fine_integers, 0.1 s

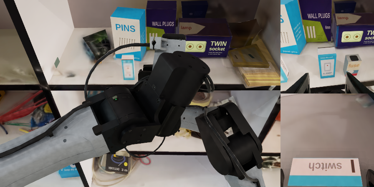R 458 113 17, 20 77 -61, 97 -25 0, 97. L 325 -20 395, 97 -6 -25, -6 -100 1, 42. Camera -80 1 728, 70 7 -71, 7 -100 -3
45759,11259,1730,-19117,-14725,-9403,9650,32473,-1957,39548,24468,-652,18975,4198

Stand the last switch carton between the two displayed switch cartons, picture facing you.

45809,11334,1879,-19079,-14725,-9487,9647,32469,-1962,39548,24468,-653,18974,4242
